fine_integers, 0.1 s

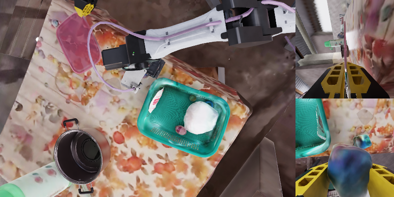R -359 159 -91, -29 20 -94, -4 97 22, 63. L -332 494 -127, -100 -7 -7, 7 -1 -100, 2. Camera -211 -134 696, -28 27 -92, 47 -80 -38
-35919,15921,-9058,1032,-28380,-3081,6301,-33216,49350,-12745,-12317,-13078,12392,231

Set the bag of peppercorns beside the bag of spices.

-36319,17860,-10364,6126,-27173,-3441,5220,-33213,49352,-12735,-12314,-13076,12391,0
